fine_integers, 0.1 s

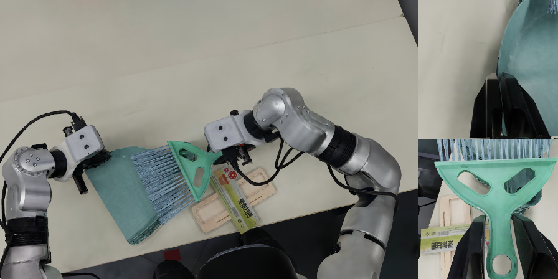R 273 -17 142, -14 67 -73, 98 19 -2, 25. L 332 188 97, 15 -65 -75, -97 -23 0, 3. Camera 88 38 937, 26 -6 -96, -23 -97 0
27321,-1685,14234,-15809,-19128,-6092,2460,33167,18809,9715,20297,-15969,7674,290

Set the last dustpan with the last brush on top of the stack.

27781,1652,14280,-14999,-20282,-5336,770,33091,18719,9575,20293,-15872,7655,0
